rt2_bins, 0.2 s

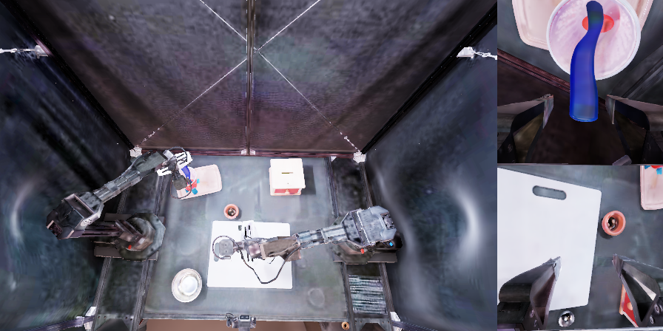R -26 14 194, 27 33 -91, 94 11 32, 64. L 301 300 157, 34 -6 -94, -40 89 -21, 56. Camera -164 3 1142, 42 -1 -91, 1 -100 1

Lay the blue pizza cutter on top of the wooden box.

0 128 128 128 128 128 128 0 128 128 127 128 128 128 31
